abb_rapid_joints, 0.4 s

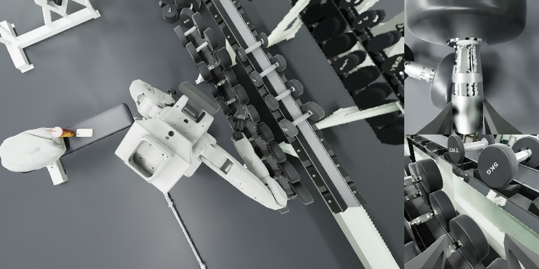R joints 0 -86 46 140 -41 11 -38, 414 -205 744, 90 42 -9, 43 -87 24, 57. L joints 12 53 -82 -66 99 -6 -40, 258 526 137, 24 46 -86, 40 -85 -34, 29. Torso joints -591. Base. Camera -20 -115 1708, 10 4 -99, 62 -79 4
T_ROB_R: MoveAbsJ [-0.2,-86.3,45.5,140.3,-41.3,11.3,-37.7], vmax, fine, tool0;
T_ROB_R: g_MoveTo 57.3;
T_ROB_L: MoveAbsJ [12.4,52.8,-81.6,-66.0,99.2,-6.4,-39.7], vmax, fine, tool0;
T_ROB_L: g_MoveTo 28.9;
Set_torso [-590.7];
Set_base [0.0,0.0,0.0];

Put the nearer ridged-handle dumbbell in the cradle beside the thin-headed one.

T_ROB_R: g_MoveTo 58.2;
T_ROB_L: MoveAbsJ [12.7,53.1,-81.3,-66.2,99.2,-6.9,-40.9], vmax, fine, tool0;
T_ROB_L: g_MoveTo 0.0;
